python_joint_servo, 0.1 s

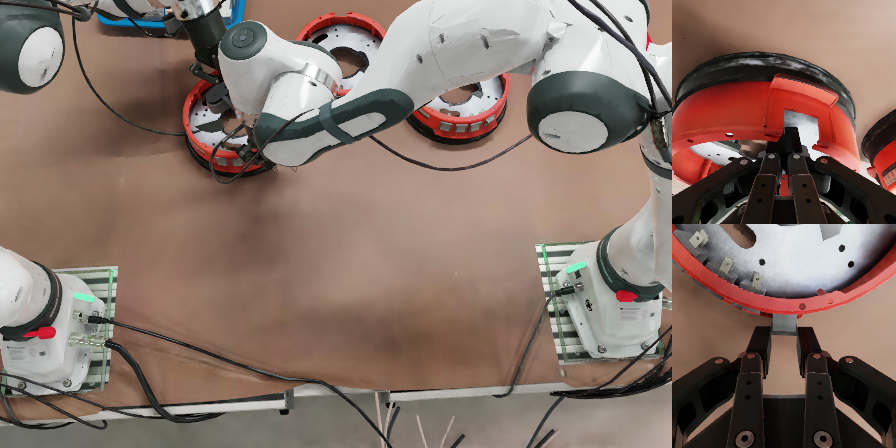R joints 61 37 6 -95 -6 131 34, 269 102 66, 0 0 -100, 60 -80 0, 24. L joints -34 33 7 -107 -33 117 -37, 435 181 48, -44 -23 -87, 49 -87 -2, 0. Camera -249 8 1085, 34 -2 -94, -7 -100 0
right.servo_j([1.072, 0.654, 0.102, -1.654, -0.106, 2.285, 0.587])
right.gripper.move(0.024)
left.servo_j([-0.595, 0.569, 0.125, -1.869, -0.582, 2.039, -0.642])
left.gripper.move(0.000)

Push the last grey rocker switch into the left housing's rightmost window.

right.servo_j([1.067, 0.665, 0.104, -1.640, -0.104, 2.282, 0.577])
right.gripper.move(0.000)
left.servo_j([-0.593, 0.599, 0.115, -1.907, -0.611, 2.109, -0.600])
